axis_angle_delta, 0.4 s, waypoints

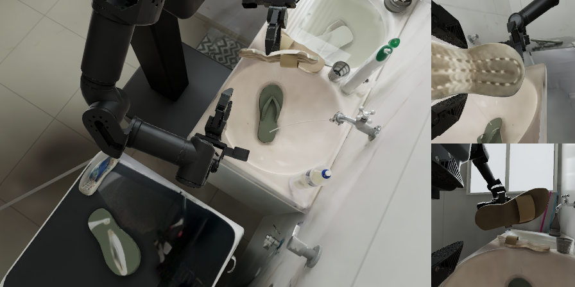R 217 -143 144, -16 99 2, 3 2 -100, 94. L 270 9 146, 34 -87 -35, 14 41 -90, 81. Camera 377 -528 996, -13 23 -96, 85 52 1

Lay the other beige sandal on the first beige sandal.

right position: -2.6 -14.9 -0.3; rotation: -0.88 0.11 0.47 29.7; gripper: 9.5
left position: 0.2 6.6 -1.3; rotation: 0.93 0.36 -0.06 27.1; gripper: 6.3
